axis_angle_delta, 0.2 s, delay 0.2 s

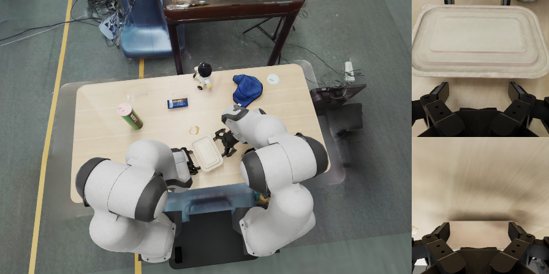R 380 -71 31, -24 61 -76, -92 -39 -1, 85. L 323 50 23, 26 -58 -77, -91 -41 1, 85. Camera 77 11 1175, 31 -2 -95, -5 -100 0

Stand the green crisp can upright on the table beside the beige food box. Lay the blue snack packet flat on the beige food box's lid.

right position: 1.1 -3.8 3.0; rotation: -0.99 -0.06 -0.16 2.9; gripper: 8.5
left position: -1.5 3.5 4.8; rotation: 0.69 0.38 0.61 2.3; gripper: 8.5
